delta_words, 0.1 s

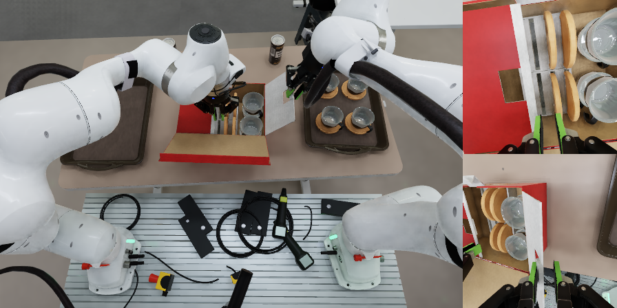R 178 738 542, -35 93 -10, 94 34 -3, 25. L -51 797 502, 3 100 -1, 100 -3 -5, 20. Camera 959, -1 91 42, 100 1 0

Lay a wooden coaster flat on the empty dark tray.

R right 0 tipaway 0 close 1 L right 6 down 4 near 1 tipleft 1 open 1
